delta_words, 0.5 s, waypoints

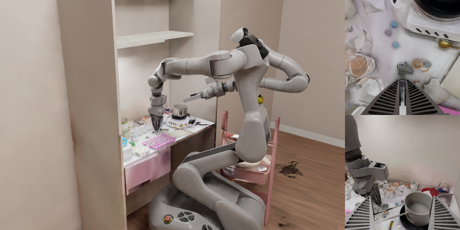R 100 631 2033, -86 38 35, 38 2 92, 119. L -97 816 1985, -1 99 17, 89 9 -45, 9. Camera 836, 0 34 94, 100 0 0

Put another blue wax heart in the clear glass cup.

R close 1 L left 14 up 33 near 22 ccw 1 close 7
